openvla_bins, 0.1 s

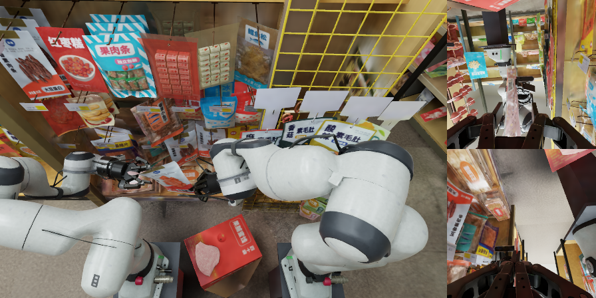R -120 152 1038, -75 27 61, -11 85 -51, 1. L -289 110 1089, 96 15 -23, 24 -87 44, 50. Camera 1682, 1 -51 -86

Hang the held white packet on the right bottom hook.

128 128 128 128 128 128 1 129 128 126 128 128 128 144
